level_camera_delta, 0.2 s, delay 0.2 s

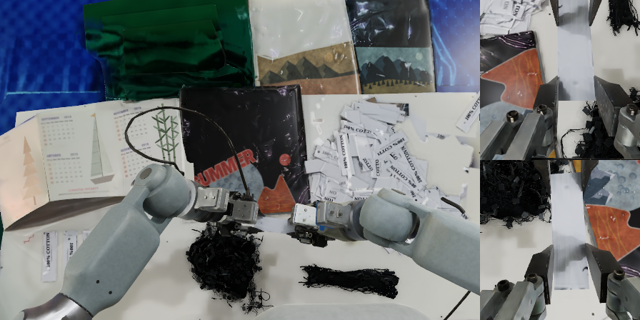R 109 1310 187, -50 86 7, 12 -1 99, 30. L 45 1318 195, 64 76 -8, -13 0 -99, 30. Camera 1408, 0 97 25, 100 0 0

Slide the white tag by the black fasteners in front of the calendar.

R500500498499500500518 L497500500500500500496
